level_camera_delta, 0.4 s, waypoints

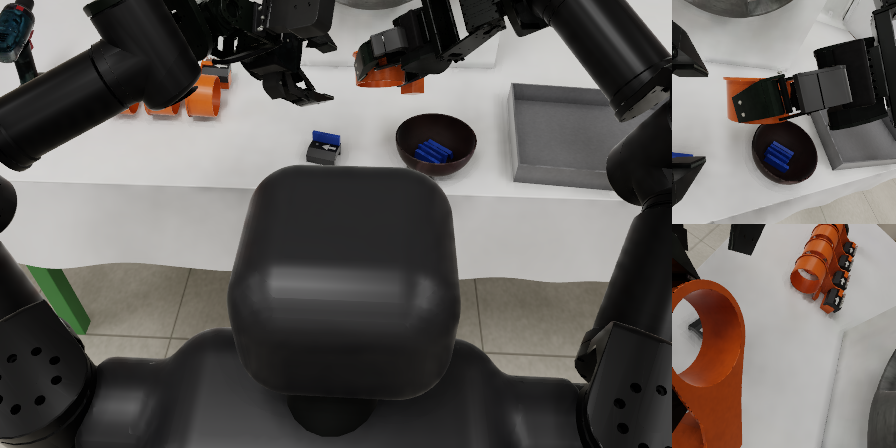R 54 524 789, -56 73 38, 81 39 44, 75. L -22 503 762, 65 63 43, -6 61 -79, 69. Camera 685, -1 74 68, 100 2 0

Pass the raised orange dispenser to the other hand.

R497498500501501501459 L507484492510497500501
